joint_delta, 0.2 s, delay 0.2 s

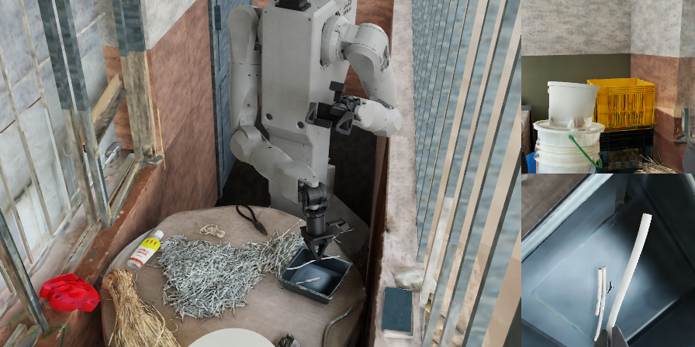R joints -21 7 55 80 79 -7 81, 446 274 84, 19 21 -96, 63 72 28, 2. L joints -36 5 2 -157 5 18 -4, 363 226 508, 97 0 23, 0 -100 0, 89. Camera 1737 765 1336, -73 -39 -56, -47 88 0

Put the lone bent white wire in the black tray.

R445521538388440476485498 L500500500500500500501500
